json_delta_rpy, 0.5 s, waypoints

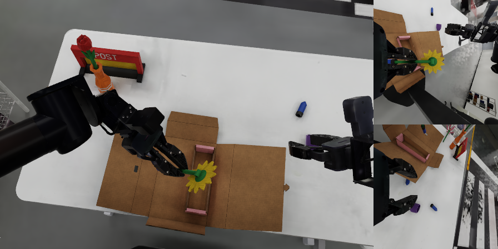R 437 -239 141, 40 39 -83, 43 -88 -20, 59. L 324 67 165, -35 -69 -63, -92 40 8, 10. Camera 141 28 926, 37 4 -93, 12 -99 0

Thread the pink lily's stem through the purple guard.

{"right": {"position": {"x": 19.5, "y": -52.3, "z": -44.7}, "rotation": {"roll": -7.7, "pitch": -1.0, "yaw": -14.5}, "grip": 0.62}, "left": {"position": {"x": 2.5, "y": 2.7, "z": -18.4}, "rotation": {"roll": 4.2, "pitch": -8.8, "yaw": -13.1}, "grip": 0.00}}
